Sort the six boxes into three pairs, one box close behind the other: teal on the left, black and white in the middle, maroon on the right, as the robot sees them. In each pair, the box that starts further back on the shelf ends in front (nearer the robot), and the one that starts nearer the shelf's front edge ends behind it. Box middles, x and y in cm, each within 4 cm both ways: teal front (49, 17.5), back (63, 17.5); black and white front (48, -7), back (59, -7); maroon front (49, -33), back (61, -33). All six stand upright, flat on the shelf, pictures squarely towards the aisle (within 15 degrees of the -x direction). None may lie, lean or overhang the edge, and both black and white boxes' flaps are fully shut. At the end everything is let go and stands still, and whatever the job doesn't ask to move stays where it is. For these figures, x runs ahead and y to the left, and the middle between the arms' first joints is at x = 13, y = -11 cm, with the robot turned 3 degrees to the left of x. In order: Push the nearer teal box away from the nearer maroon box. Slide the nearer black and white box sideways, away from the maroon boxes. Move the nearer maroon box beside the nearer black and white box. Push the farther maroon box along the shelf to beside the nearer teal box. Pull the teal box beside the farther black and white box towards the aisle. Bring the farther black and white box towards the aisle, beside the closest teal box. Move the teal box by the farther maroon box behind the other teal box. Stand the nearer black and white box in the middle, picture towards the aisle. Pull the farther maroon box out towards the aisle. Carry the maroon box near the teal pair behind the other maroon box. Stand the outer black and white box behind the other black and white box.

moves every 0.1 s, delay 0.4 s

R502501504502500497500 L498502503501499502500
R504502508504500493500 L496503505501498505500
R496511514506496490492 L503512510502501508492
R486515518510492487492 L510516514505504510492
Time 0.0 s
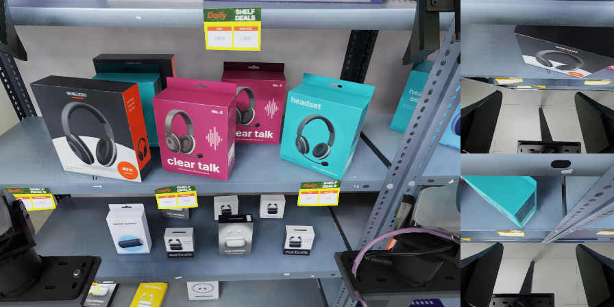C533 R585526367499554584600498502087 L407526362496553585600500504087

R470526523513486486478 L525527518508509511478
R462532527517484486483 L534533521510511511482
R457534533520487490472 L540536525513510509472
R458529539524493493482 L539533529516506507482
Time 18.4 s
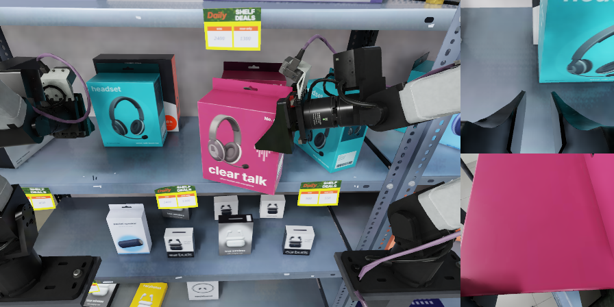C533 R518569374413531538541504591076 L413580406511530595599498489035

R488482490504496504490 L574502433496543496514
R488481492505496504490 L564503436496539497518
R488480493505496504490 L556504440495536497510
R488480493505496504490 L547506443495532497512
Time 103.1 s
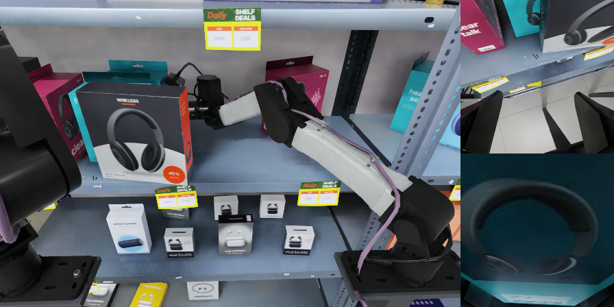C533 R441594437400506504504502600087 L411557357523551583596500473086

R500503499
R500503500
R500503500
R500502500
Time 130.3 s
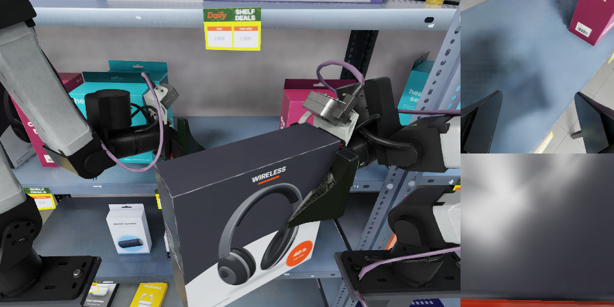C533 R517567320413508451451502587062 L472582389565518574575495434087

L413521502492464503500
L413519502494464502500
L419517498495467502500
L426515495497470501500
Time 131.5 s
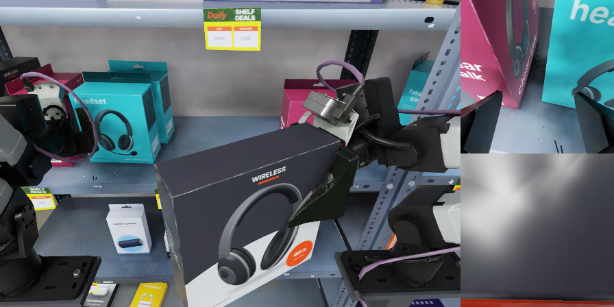C533 R517567320413508451451502587062 L401584395477517596597499524087

L497501498
L499504498
L500505498
L501506497
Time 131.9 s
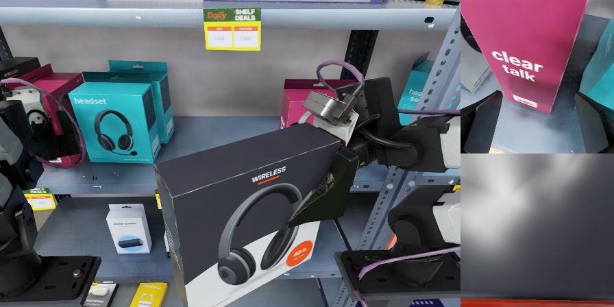C533 R517567320413508451451502587062 L391584393466514593594500534087

L501507497
L501507497
L501506497
L501504497
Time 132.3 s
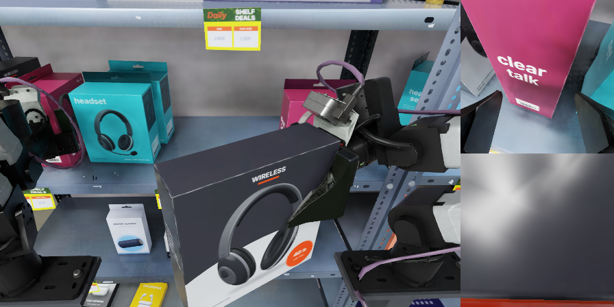C533 R517567320413508451451502587062 L391583394466513593594500534087

L501503497
L501504497
L501504498
L501502499
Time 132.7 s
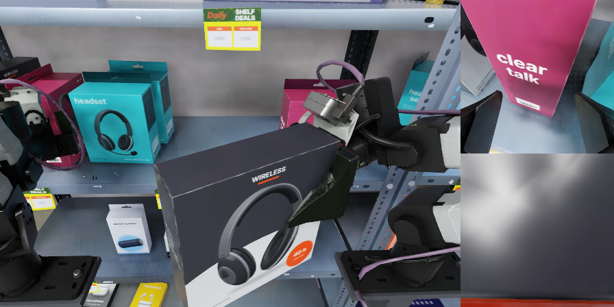C533 R517567320413508451451502587062 L391584394467513593594501533087

hold
hold
L496500500500501500500
L493499501500503500500
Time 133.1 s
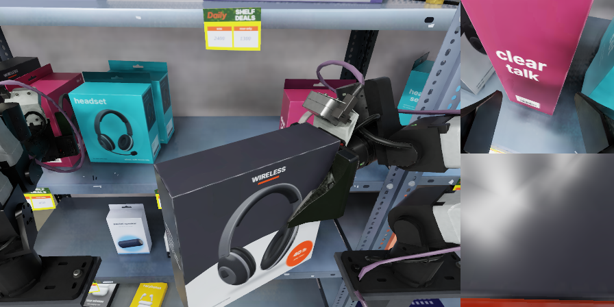C533 R517567320413508451451502587062 L391585393467513593594501533087

L490499502500505500500
L491498504500507500500
L494498507500510500500
L496498509500511500500
L497500510499512500500
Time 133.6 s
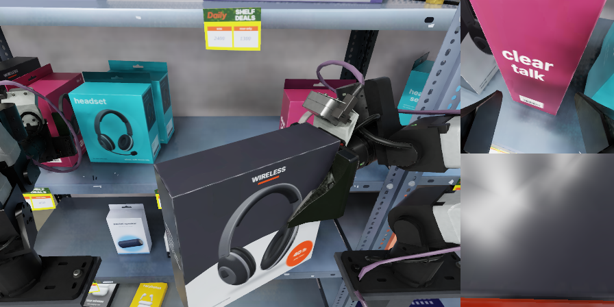C533 R517567320413508451451502587062 L388585392467513593594500533087

L497501510498512499500
L497502510498512499500
L497503509498512499500
L498504508498512499500
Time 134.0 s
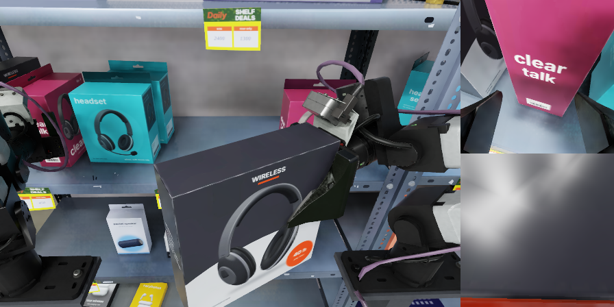C533 R517567320413508451451502587062 L386584392474512596597500526087

L498504508498513499500
L497504509498513499500
L497505510497513499500
L497505512497513499500
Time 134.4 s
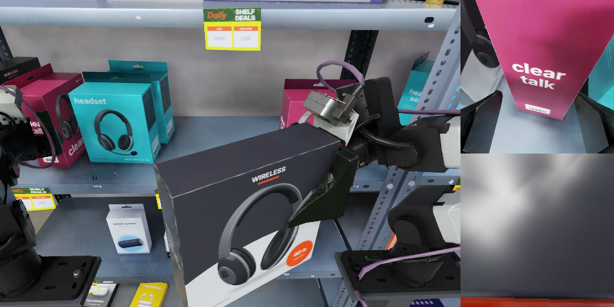C533 R517567320413508451451502587062 L385583394485511598599500516087

L498505514497513498500
L499506518497509498500
L500506521497505498500
L501506525497502497500
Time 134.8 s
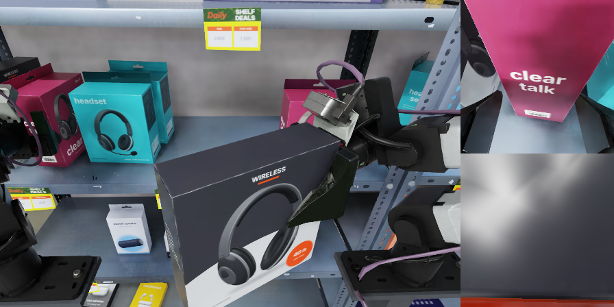C533 R517567320413508451451502587062 L383583396496510599600501504087

L502506528497501497500
L500507525496499497500
L498508520496498497500
L496508513496497496500
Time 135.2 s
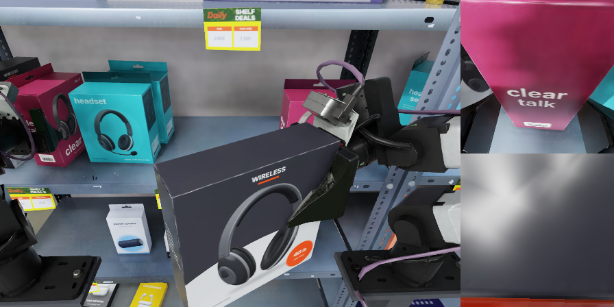C533 R517567320413508451451502587062 L383582402505510599600502495087

L495509508496497496500
L496509505496497496500
L496507505496497496500
L497507505496498496500
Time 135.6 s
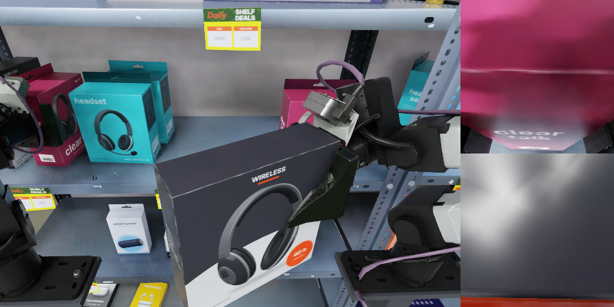C533 R517567320413508451451502587062 L385582408507509599600503493087

L497507505496498496500
L498506504497498497500
L499506502497499497500
L500504500498499498500
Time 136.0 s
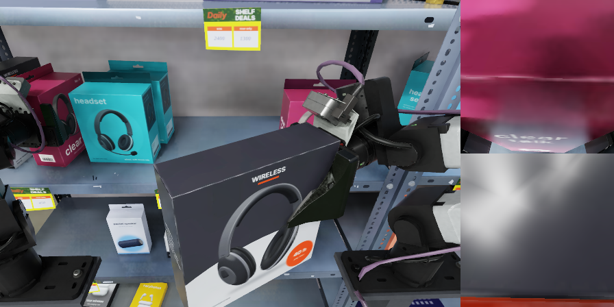C533 R517567320413508451451502587062 L384583408506510599600502494087

hold
hold
hold
L500498501
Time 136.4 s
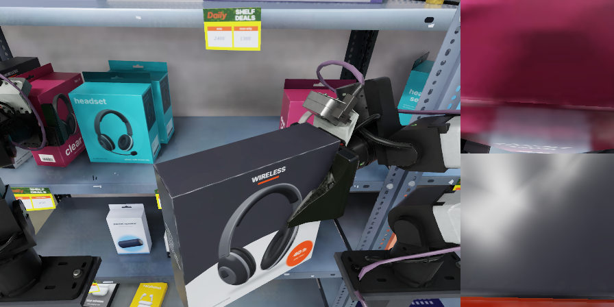C533 R517567320413508451451502587062 L384584409504513599600499496087

L500498501
L500498501
L500498501
L500498501
hold
L500495500501500500460
L500492500501500500460
L499500492495497497460
L499509483490494494460
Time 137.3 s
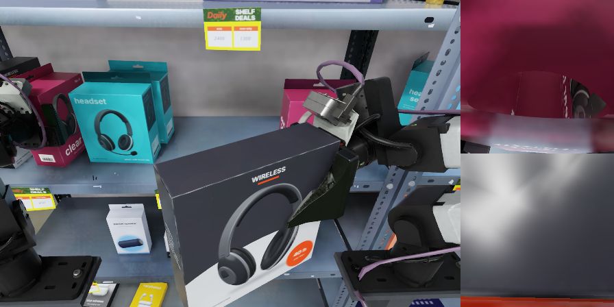C533 R517567320413508451451502587062 L384585409504514599600499496087

L501498467489490494460
L503487451489486494460
L507477438491483495490
L505469435494482498490
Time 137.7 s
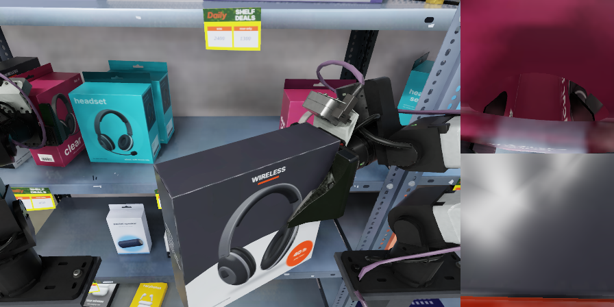C533 R517567320413508451451502587062 L384584409503516599600497497075

L506470436497483499490
L510476437497484499490
L521485440496490498490
L532490443495496497490
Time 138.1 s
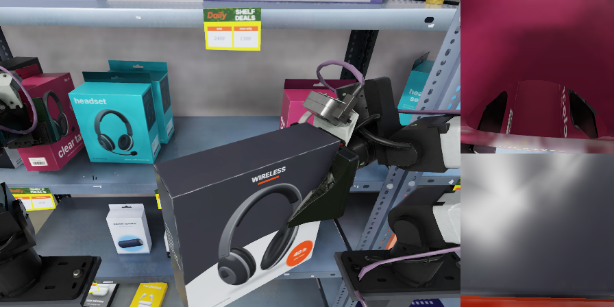C533 R517567320413508451451502587062 L386576393490524597599494512075

L549489453497509499490
L564482462500521502490
L579471477505536506490
L588466486509547509490
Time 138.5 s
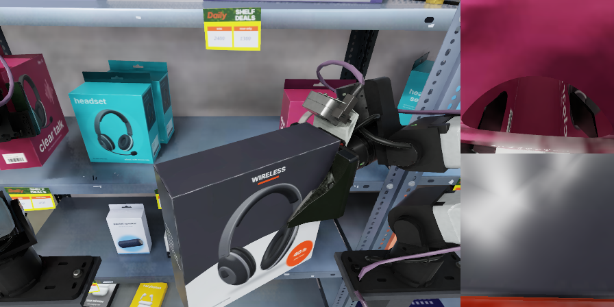C533 R517567320413508451451502587062 L391563375476519595597498525075

L589469495512554511490
L587470499516558512490
L583476504519559512490
L577482510521557510490
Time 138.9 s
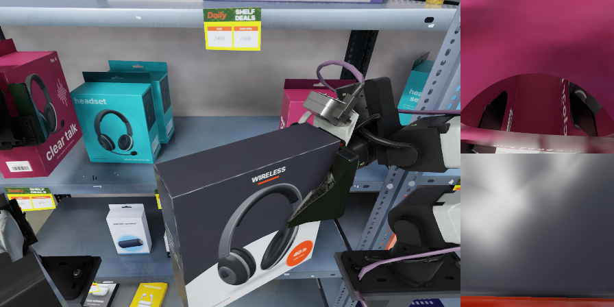C533 R517567320413508451451502587062 L408559365496518598600498504075

L572494519518549507490
L568500525516540504490
L561496534516527502490
L553491543517514500490
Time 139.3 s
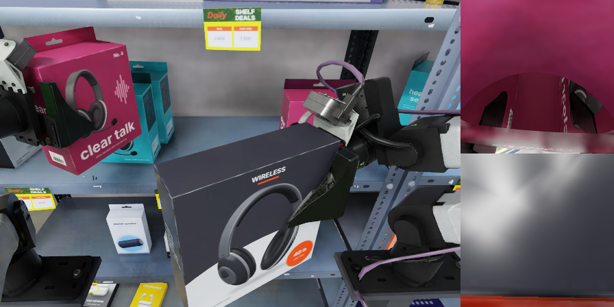C533 R517567320413508451451502587062 L435556366552513584585501447075

L548483553518503498490
L547475559518496496490
L549464569520490494490
L553455578522486492490
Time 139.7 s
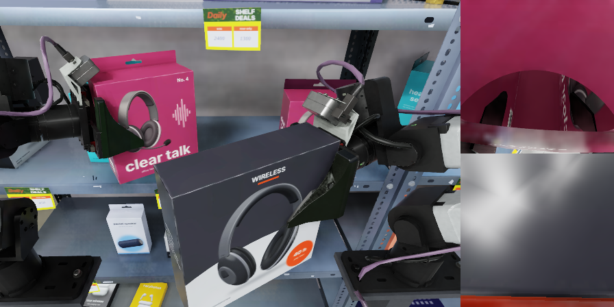C533 R517567320413508451451502587062 L458568372582519554556494417075

L557459582521483491490
L560466581518482491490
L563472579516483491490
L566474576515484491490
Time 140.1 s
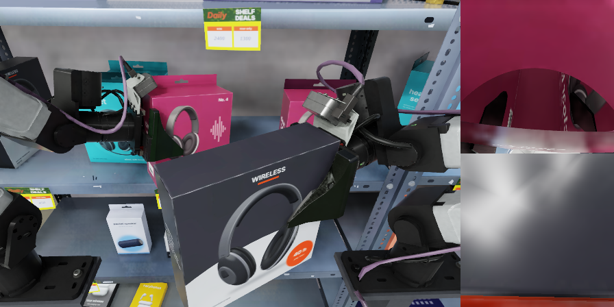C533 R517567320413508451451502587062 L475578385581527553556492418075

L568474570515488490490
L567478564513491491490
L560479555511495491490
L554480548509499492490
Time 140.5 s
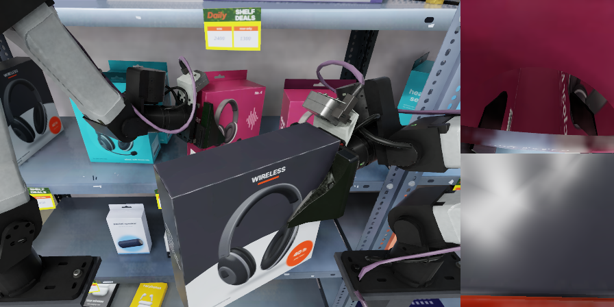C533 R517567320413508451451502587062 L498582406574526562565497424075

L548483538507504493490
L546485533505508494490
L547491521502517496490
L551496510500527498490
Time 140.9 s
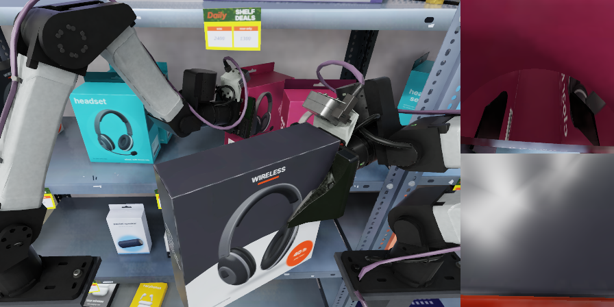C533 R517567320413508451451502587062 L519584423572520566568499427075

L550497499499540499490
L546498492498549500490
L532493490501551499490
L517489490503550497490
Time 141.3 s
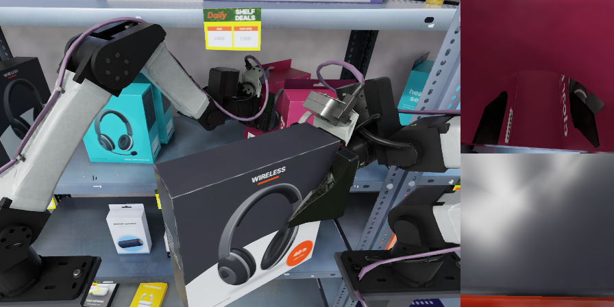C533 R517567320413508451451502587062 L534585433578518559561498421075

L505493488504540496490
L500495487505532496490
L497500485504521497490
L498502487503515498490
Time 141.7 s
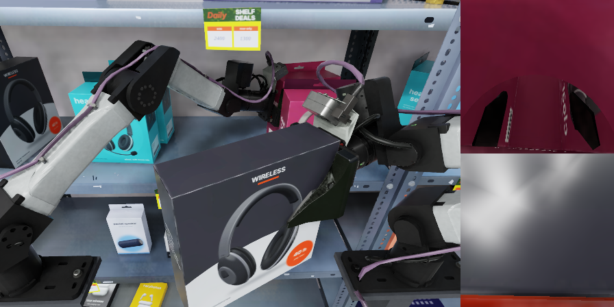C533 R517567320413508451451502587062 L548585435596518521523495403075

L497502489502510499490
L497501492502507499490
L497501494501506499490
L496501495501505499490
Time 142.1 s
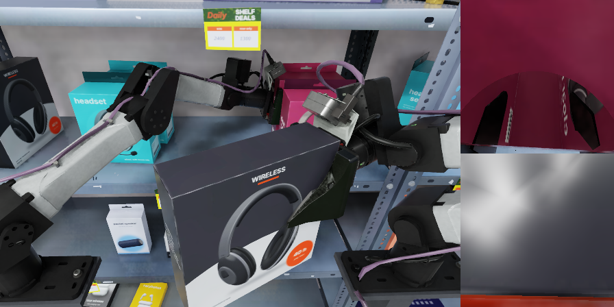C533 R517567320413508451451502587062 L549585434599515501502496400075

L496501496501505499490
L497501496500505499490
L497501496500504499490
L497501498500503499490
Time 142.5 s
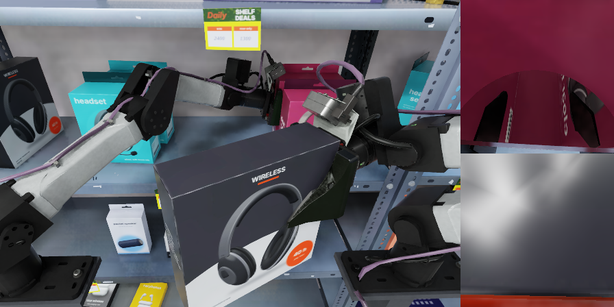C533 R517567320413508451451502587062 L549585433599515499500497400075

L498501500
L499501501
L499501502
L499501503
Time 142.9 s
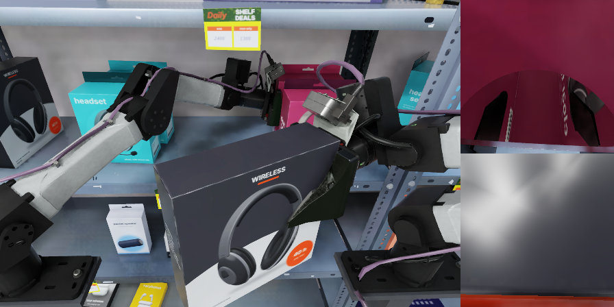C533 R517567320413508451451502587062 L548585431599514495496497400075

L499501503
L500501503
L500501503
L500501503
